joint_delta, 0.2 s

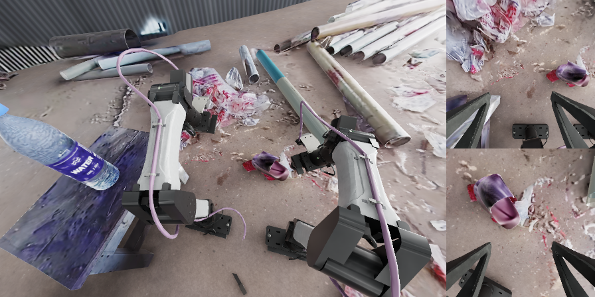R joints -12 73 61 -62 -16 -40, 263 -180 171, 32 21 -92, 50 -86 -2, 90. L joints 13 75 92 -80 5 12, 275 219 304, 45 1 -89, 1 -100 -1, 90. Camera -93 -7 707, 56 24 -80, 24 -96 -12

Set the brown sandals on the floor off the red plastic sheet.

R536575425604437294500
